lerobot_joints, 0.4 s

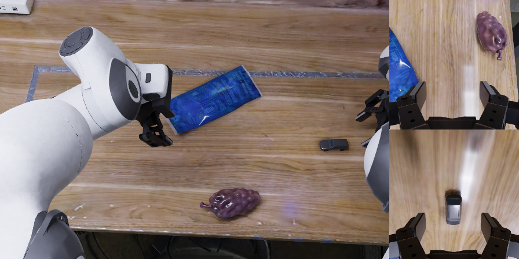R joints -8 30 -14 -111 35 123 -5, 552 -386 84, -4 42 -91, -100 -8 0, 64. L joints -7 -2 -4 -138 -36 134 61, 476 96 210, 0 -42 -91, -100 0 1, 62. Camera -17 18 1144, 46 2 -89, 4 -100 0
{"right_j1.pos": -8.0, "right_j2.pos": 29.8, "right_j3.pos": -14.2, "right_j4.pos": -111.5, "right_j5.pos": 35.3, "right_j6.pos": 123.2, "right_j7.pos": -4.9, "right_grip.pos": 75, "left_j1.pos": -6.6, "left_j2.pos": -1.9, "left_j3.pos": -3.5, "left_j4.pos": -137.8, "left_j5.pos": -36.0, "left_j6.pos": 134.3, "left_j7.pos": 60.9, "left_grip.pos": 72}

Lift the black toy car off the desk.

{"right_j1.pos": -8.4, "right_j2.pos": 30.4, "right_j3.pos": -13.9, "right_j4.pos": -111.0, "right_j5.pos": 35.6, "right_j6.pos": 122.9, "right_j7.pos": -5.5, "right_grip.pos": 75, "left_j1.pos": -6.7, "left_j2.pos": -1.4, "left_j3.pos": -3.6, "left_j4.pos": -137.6, "left_j5.pos": -35.9, "left_j6.pos": 135.0, "left_j7.pos": 60.8, "left_grip.pos": 73}
